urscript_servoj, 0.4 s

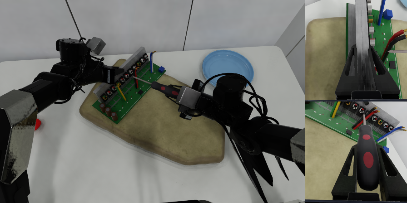R joints 29 99 -47 -33 19 -37, 357 -69 155, 62 72 -31, 76 -44 48, 26. L joints -18 123 -91 3 -31 -3, 485 85 106, 49 -70 -52, -63 -70 35, 16. Camera 62 6 646, 48 -4 -88, -7 -100 0
servoj([0.5061, 1.7250, -0.8156, -0.5755, 0.3377, -0.6472]) # right
rq_move(186) # right
servoj([-0.3206, 2.1533, -1.5798, 0.0460, -0.5400, -0.0539]) # left
rq_move(213) # left

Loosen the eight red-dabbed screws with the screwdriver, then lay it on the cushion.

servoj([0.5356, 1.7193, -0.7965, -0.6033, 0.2738, 0.2293]) # right
rq_move(255) # right
servoj([-0.3254, 2.1612, -1.6047, 0.0923, -0.5498, -0.0423]) # left
rq_move(255) # left
